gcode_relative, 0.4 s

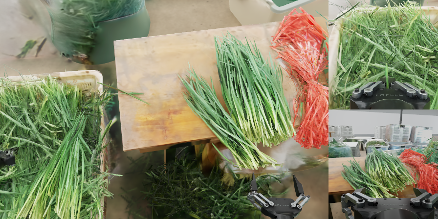R 416 -213 113, 95 15 -29, 16 -99 2, 104. L 385 598 -79, 64 12 -76, 20 -98 2, 6. Camera 125 20 913, 46 10 -88, 21 -98 0

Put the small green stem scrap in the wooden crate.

T2 G91 G1 X-1.6 Y1.6 Z-18.1 A0.1 B0.0 C0.1 S0.0
